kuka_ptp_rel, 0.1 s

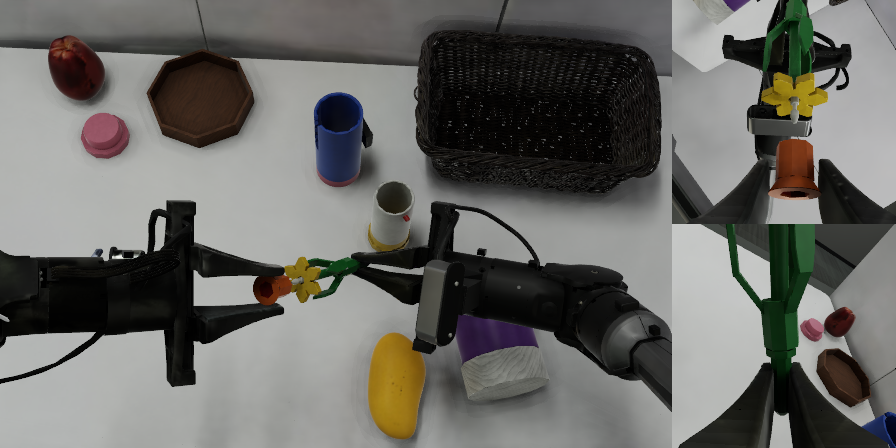R joints 19 100 -48 -78 -58 9, 311 -22 205, 22 94 -26, 84 -4 55, 9. L joints -14 68 -50 -75 59 -49, 236 57 326, 25 -90 -36, 87 4 50, 24. Camera 16 -16 951, 41 3 -91, 7 -100 0

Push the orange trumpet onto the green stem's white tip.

R: GRIP(0.0)
L: PTP_REL {A1 -0.17, A2 0.26, A3 0.27, A4 -0.40, A5 -0.27, A6 0.60}
L: GRIP(13.5)
